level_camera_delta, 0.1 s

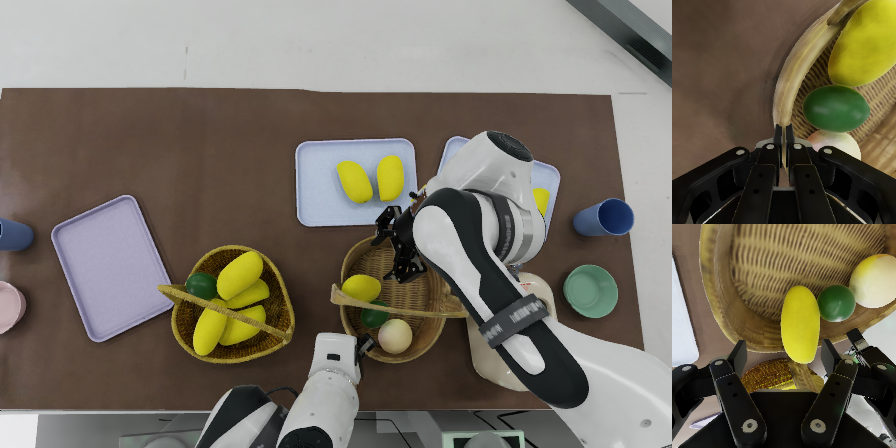R 106 726 40, -38 84 -39, 27 -30 -91, 75. L 55 776 -131, 24 94 22, 70 -33 63, 6. Camera 851, 2 99 16, 100 -2 0

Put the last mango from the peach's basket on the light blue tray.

R490518465486525495501 L500500500500500500494
